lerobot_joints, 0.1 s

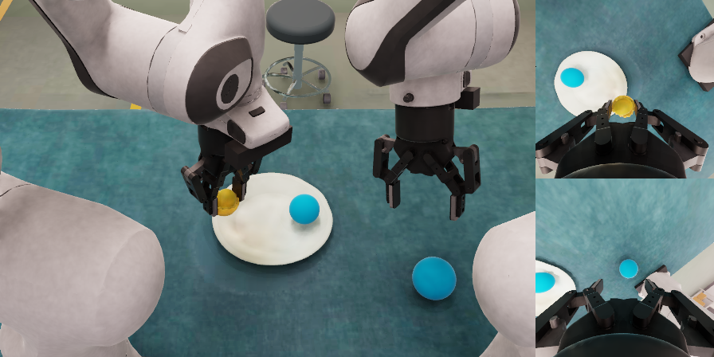R joints 11 -13 7 -160 3 121 6, 242 -168 128, -42 -12 -90, -51 -79 34, 81. L joints -18 -16 -11 -169 -4 147 67, 271 116 105, -9 6 -99, -69 71 10, 42. Camera -253 34 705, 68 2 -73, 4 -100 0
{"right_j1.pos": 11.0, "right_j2.pos": -13.2, "right_j3.pos": 7.2, "right_j4.pos": -160.0, "right_j5.pos": 3.0, "right_j6.pos": 120.6, "right_j7.pos": 6.2, "right_grip.pos": 96, "left_j1.pos": -17.6, "left_j2.pos": -16.4, "left_j3.pos": -11.0, "left_j4.pos": -168.7, "left_j5.pos": -4.2, "left_j6.pos": 146.5, "left_j7.pos": 66.6, "left_grip.pos": 50}

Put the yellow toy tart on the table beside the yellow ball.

{"right_j1.pos": 12.2, "right_j2.pos": -13.4, "right_j3.pos": 8.3, "right_j4.pos": -160.0, "right_j5.pos": 4.2, "right_j6.pos": 123.1, "right_j7.pos": 7.5, "right_grip.pos": 81, "left_j1.pos": -15.2, "left_j2.pos": -17.1, "left_j3.pos": -9.2, "left_j4.pos": -169.7, "left_j5.pos": -3.2, "left_j6.pos": 147.4, "left_j7.pos": 69.2, "left_grip.pos": 2}
